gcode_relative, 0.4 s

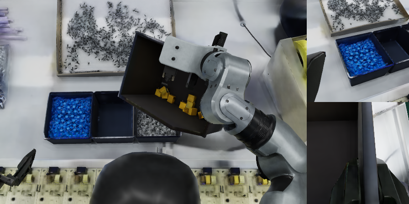R 406 -57 291, 67 27 -69, 74 -30 60, 8. L 221 292 218, 91 -32 -28, -32 -95 5, 82. Camera 0 -2 882, 45 3 -89, 5 -100 -1

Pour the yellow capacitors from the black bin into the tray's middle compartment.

T1 G91 G1 X6.1 Y50.8 Z1.5 A-10.5 B-2.9 C11.9 S0.0
